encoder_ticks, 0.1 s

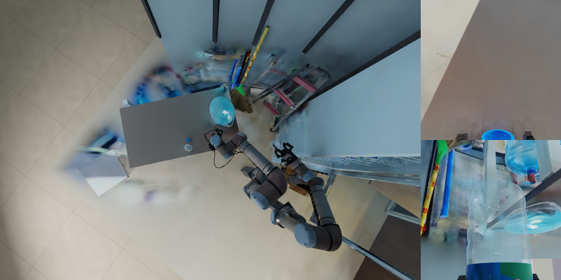R joints 134 -84 124 -191 -49 -19, 198 408 228, 2 93 -36, -100 2 0, 53. L joints 184 -83 112 -119 -99 91, -127 692 32, 16 0 -99, -7 100 -1, 50. Camera -272 614 1488, 6 9 -99, 82 -58 0
3573,1093,3456,-124,1493,1828,53,4145,1102,3328,695,927,3083,50

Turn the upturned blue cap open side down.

3573,1093,3456,-124,1493,1828,13,4034,1072,3354,707,1120,2970,51
